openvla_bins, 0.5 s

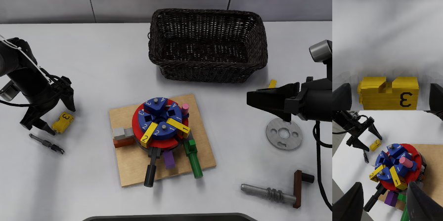R 156 -23 534, -83 -9 56, 56 -14 81, 39. L -259 20 767, 15 56 81, 51 -75 42, 67. Camera 698, 1 -50 -87

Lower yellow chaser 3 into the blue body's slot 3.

128 128 128 128 128 128 101 128 127 127 128 128 128 174
